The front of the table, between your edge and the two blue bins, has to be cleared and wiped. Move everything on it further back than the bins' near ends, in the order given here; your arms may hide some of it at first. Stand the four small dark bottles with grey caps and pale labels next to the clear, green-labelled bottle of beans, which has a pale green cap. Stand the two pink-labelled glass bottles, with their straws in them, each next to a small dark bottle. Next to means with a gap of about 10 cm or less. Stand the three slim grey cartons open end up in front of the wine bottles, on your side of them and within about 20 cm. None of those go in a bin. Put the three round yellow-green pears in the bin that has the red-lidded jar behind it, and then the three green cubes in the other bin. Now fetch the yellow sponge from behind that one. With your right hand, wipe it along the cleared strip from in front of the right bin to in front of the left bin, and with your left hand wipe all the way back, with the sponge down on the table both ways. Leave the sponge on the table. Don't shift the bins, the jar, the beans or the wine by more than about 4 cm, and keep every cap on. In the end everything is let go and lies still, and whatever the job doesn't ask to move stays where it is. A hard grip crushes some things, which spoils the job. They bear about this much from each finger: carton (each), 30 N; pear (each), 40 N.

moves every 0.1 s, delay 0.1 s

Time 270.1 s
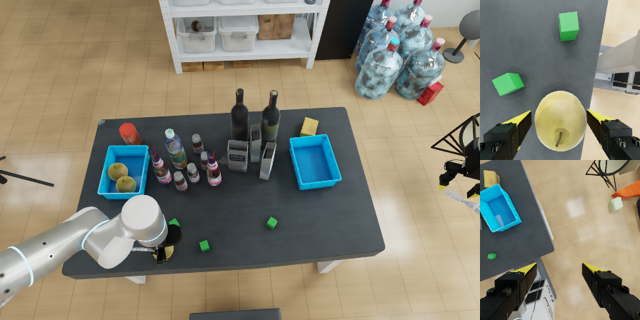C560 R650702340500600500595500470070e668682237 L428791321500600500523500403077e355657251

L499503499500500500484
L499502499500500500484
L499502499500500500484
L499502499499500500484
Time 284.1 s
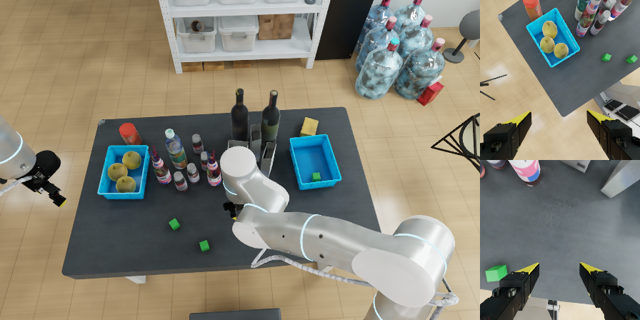C560 R498778346500600500596501527062e576646281 L355724344499600500587501450081e349656223

R440507466501495499500
R441507466501495499500
R441506465500495500500
R451505472500496500500
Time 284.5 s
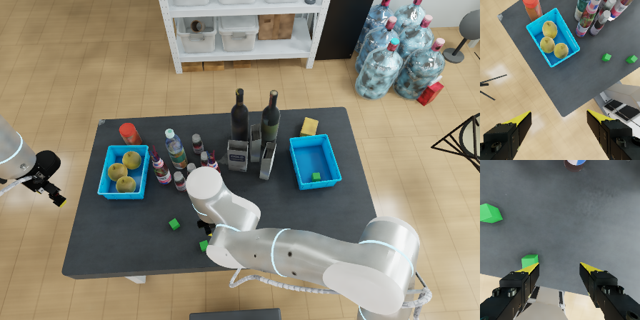C560 R476781332500600500595500531062e562647279 L355724344499600500587501450081e349656223

R460504478500497500500
R477502488
R491500495
hold
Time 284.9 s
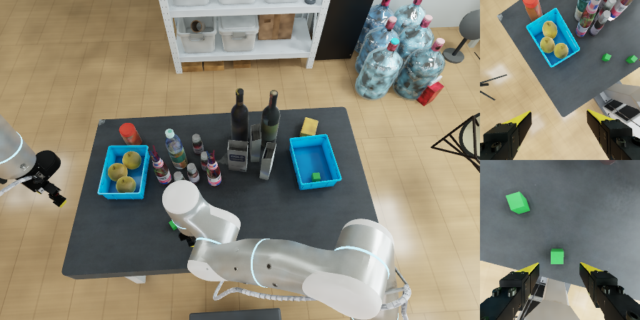C560 R466782326500600500594500534062e554648278 L355724344499600500587501450081e349656223

hold
hold
R499508500
R498517501
R500530501
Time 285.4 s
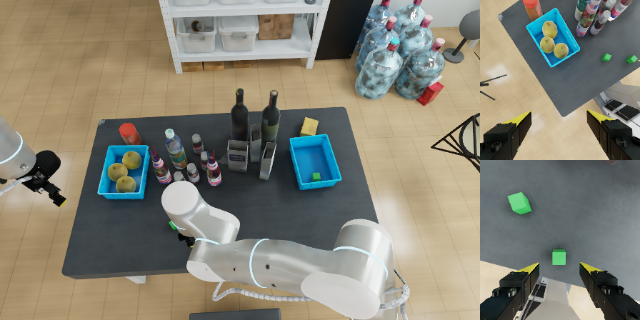C560 R465784326499600500594501534062e552649279 L355724344499600500587501450081e349656223

R503538501
R506534500
R506526500
R503513501500501499492
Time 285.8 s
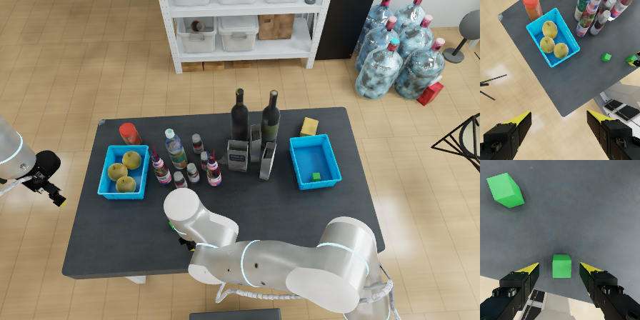C560 R465796326500600500594501534062e547653281 L355724344499600500587501450081e349656223

R503506501500501499492
R502502502500501500484
R502501502500501500484
R502501502500500500484
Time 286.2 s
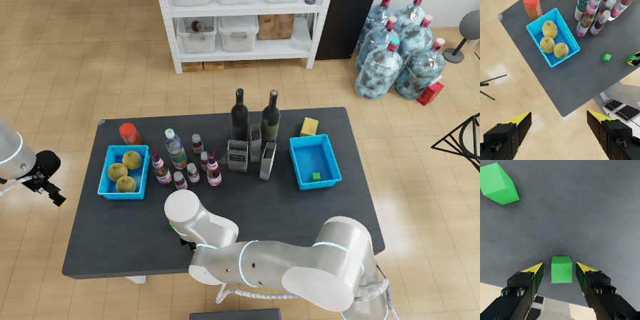C560 R465797326500600500594500533042e546653282 L355724344499600500587501450081e349656223

R502501501500500500484
R501501500500500500484
R500500500500500500484
R500500500500500500484
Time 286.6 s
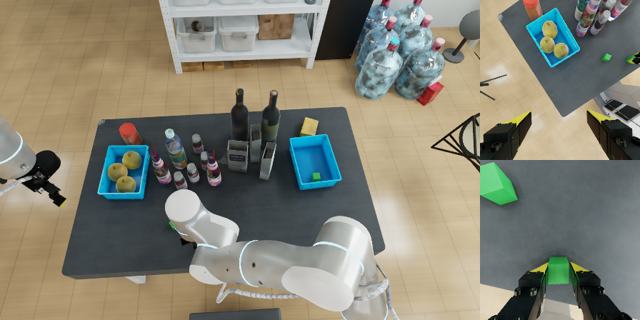C560 R465797326500600500594500533030e546653282 L355724344499600500587501450081e349656223

R500500500500500500492
R503490503500500500492
R506481505500500500492
R521472517
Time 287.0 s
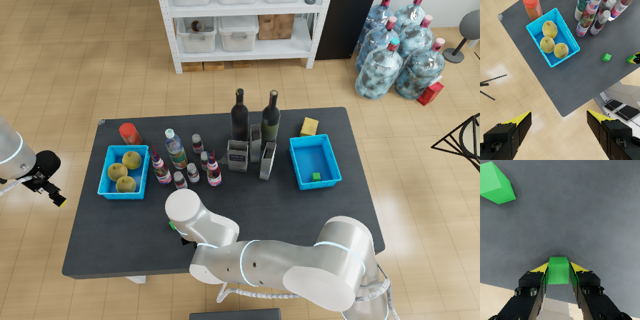C560 R467795326501600499594499534030e549652282 L355724344499600500587501450081e349656223

R535470528
R548472537
R554475541
R556478541500501501490
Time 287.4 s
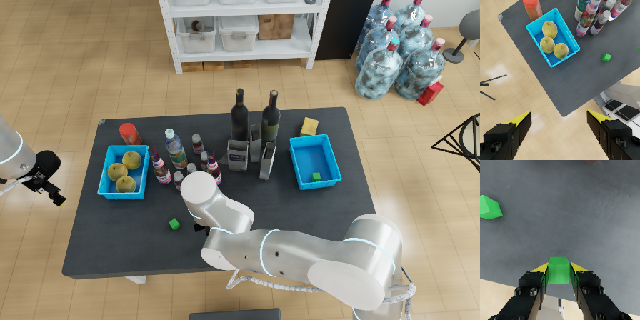C560 R483785339501600500594499535030e562648282 L355724344499600500587501450081e349656223

R557479542
R558481541
R557481542500502501490
R557482542
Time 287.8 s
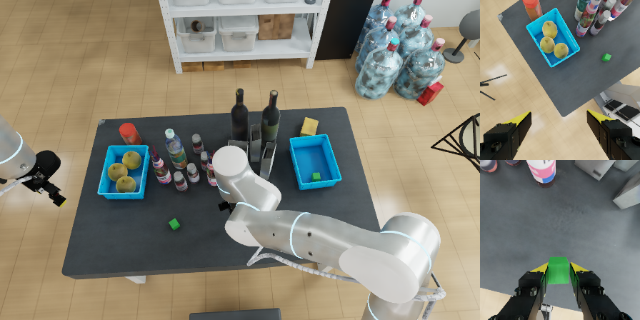C560 R504778355501600499593500537030e577647284 L355724344499600500587501450081e349656223

R557482543501501501490
R558483543
R558483543
R558485544
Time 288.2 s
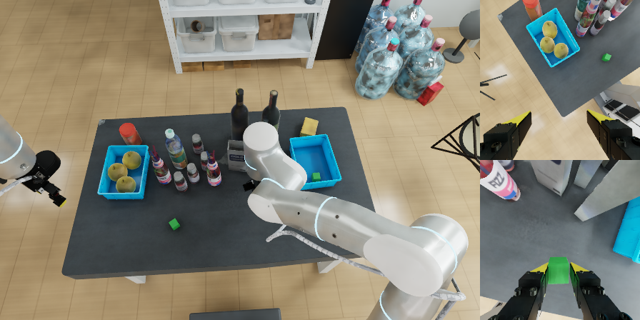C560 R526772372501600500592500538030e589648285 L355724344499600500587501450081e349656223

R558486544501501501490
R559489544
R559492544
R560497544
